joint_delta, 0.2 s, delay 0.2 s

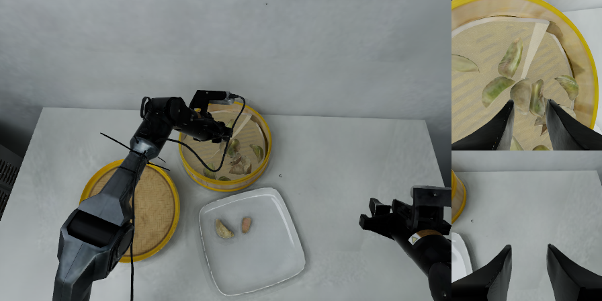R joints -4 62 -45 0 33 0, 304 -310 212, 68 -5 -74, -6 -100 1, 37. L joints -19 140 -131 -26 64 5, 516 26 98, 21 -46 -86, -31 -87 39, 32. Camera 149 0 777, 43 1 -90, 2 -100 -1

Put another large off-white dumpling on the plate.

R500500500500500499501 L494504490500512495501
